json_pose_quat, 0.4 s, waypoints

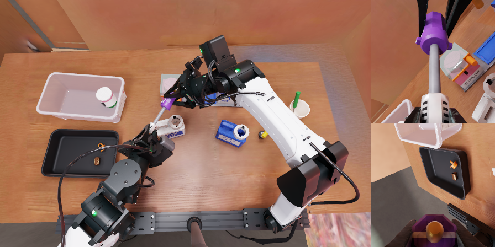R 352 79 265, -3 85 -52, -26 -51 -82, 27. L 254 137 261, 93 -22 -29, -36 -64 -68, 20. Camera 68 36 801, 35 0 -94, -3 -100 -1
{"right": {"position": [0.352, 0.079, 0.265], "rotation": [0.483, -0.865, 0.108, 0.080], "gripper": 0.027}, "left": {"position": [0.254, 0.137, 0.261], "rotation": [0.164, -0.700, 0.391, -0.574], "gripper": 0.020}}

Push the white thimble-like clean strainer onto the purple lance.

{"right": {"position": [0.321, 0.092, 0.272], "rotation": [0.484, -0.862, 0.089, 0.123], "gripper": 0.000}, "left": {"position": [0.256, 0.123, 0.281], "rotation": [0.143, -0.681, 0.388, -0.604], "gripper": 0.000}}
